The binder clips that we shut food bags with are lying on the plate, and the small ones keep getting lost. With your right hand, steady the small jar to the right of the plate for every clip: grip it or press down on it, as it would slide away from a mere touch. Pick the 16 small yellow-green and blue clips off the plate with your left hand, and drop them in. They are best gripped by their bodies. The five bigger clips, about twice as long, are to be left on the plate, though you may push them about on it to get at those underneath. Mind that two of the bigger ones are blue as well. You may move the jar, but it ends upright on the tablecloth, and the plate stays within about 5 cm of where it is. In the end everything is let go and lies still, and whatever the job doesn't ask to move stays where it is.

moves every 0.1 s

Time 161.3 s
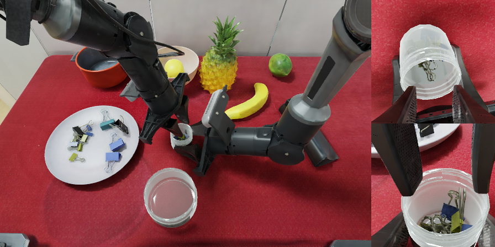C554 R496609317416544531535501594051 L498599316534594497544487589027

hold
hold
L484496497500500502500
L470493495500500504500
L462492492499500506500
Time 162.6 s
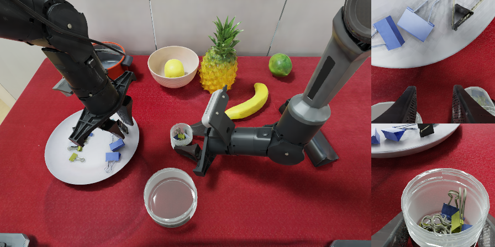C554 R496609317416544531535501594051 L468593312516599501543492590027

L454505488498497510500
L453506488498498510500
L453507488498498510500
L456507488497498510500
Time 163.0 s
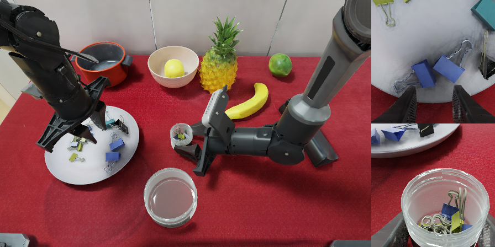C554 R496609317416544531535501594051 L452594309505600501542497591027

L468506490497498508500
L473506490498498507500
L476507491498498506500
L477507491498499505500
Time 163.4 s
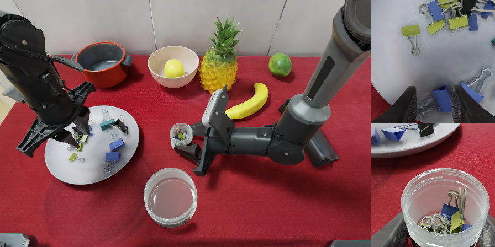C554 R496609317416544531535501594051 L444595307498600500540500591027

L480507493499499504500
L483506494499499504500
L486505495499499503500
L487505496
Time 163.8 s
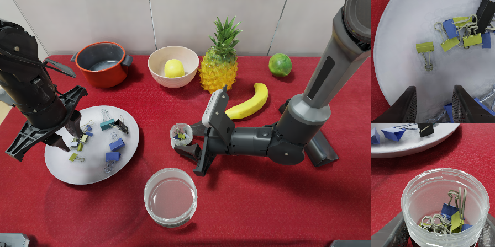C554 R496609317416544531535501594051 L439596306495600500540502592027

L488505495499499502500
L488505495499500503500
L489505495
L492504496
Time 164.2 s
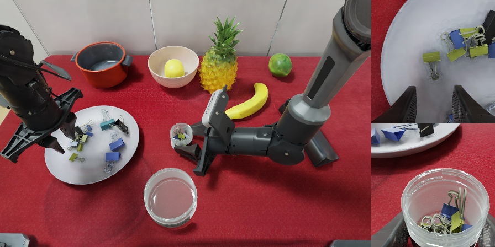C554 R496609317416544531535501594051 L436597306493600500540503592027

L494503496
L496503497
L497503497
L497503497
L497503496
L497502497
